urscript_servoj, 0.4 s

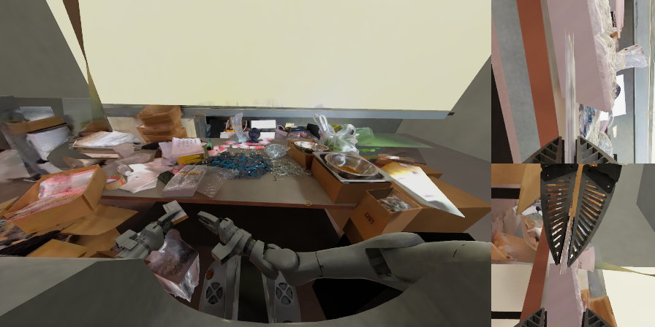R joints -49 -33 -100 -96 -45 -21 -30, 174 219 44, 53 85 1, -1 0 100, 27. L joints 129 23 -22 -106 -111 26 -14, 199 341 40, 96 -25 -15, 14 -8 99, 8. Base. Camera -236 23 564, 86 0 -51, 0 -100 0
servoj([-0.8541, -0.5766, -1.7483, -1.6702, -0.7771, -0.3727, -0.5311]) # right
rq_move(198) # right
servoj([2.2432, 0.4066, -0.3880, -1.8548, -1.9371, 0.4563, -0.2467]) # left
rq_move(239) # left
set_base([0.000, 0.000, 0.0000])

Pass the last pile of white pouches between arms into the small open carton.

servoj([-0.8914, -0.7012, -1.7753, -1.7802, -0.7637, -0.4780, -0.5936]) # right
rq_move(195) # right
servoj([2.3876, 0.3882, -0.5084, -2.0374, -2.0014, 0.4117, -0.0264]) # left
rq_move(251) # left
set_base([0.000, 0.000, -0.0003])
